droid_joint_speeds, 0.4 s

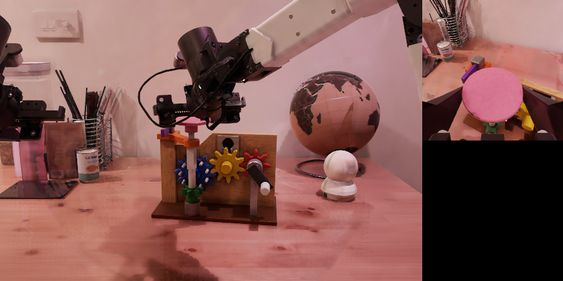R joints 48 105 77 -4 27 14, 409 33 210, 83 27 -49, 31 -95 1, 80. L joints -14 33 35 -36 -12 -8, 240 280 215, 82 0 -57, 0 100 0, 30. Camera -338 -16 350, 97 1 -23, 2 -100 0

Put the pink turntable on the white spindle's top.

[-0.11, -0.08, -0.12, 0.10, -0.37, -0.21, 0.55, 0.00, 0.00, 0.00, 0.00, 0.00, 0.00, 0.66]
